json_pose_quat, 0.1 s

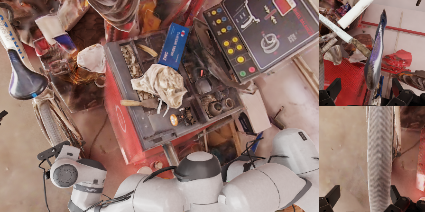R 402 270 -157, 27 10 -96, 8 -99 -8, 88. L 702 382 -27, 47 -87 -15, 26 -2 97, 88. Camera 209 153 929, 23 -35 -91, -45 -86 22
{"right": {"position": [0.402, 0.270, -0.157], "rotation": [0.044, -0.989, -0.037, -0.139], "gripper": 0.088}, "left": {"position": [0.702, 0.382, -0.027], "rotation": [0.646, 0.710, 0.265, 0.092], "gripper": 0.088}}

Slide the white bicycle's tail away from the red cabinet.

{"right": {"position": [0.387, 0.245, -0.103], "rotation": [0.033, -0.990, -0.039, -0.134]}, "left": {"position": [0.680, 0.415, -0.016], "rotation": [0.651, 0.707, 0.263, 0.091]}}
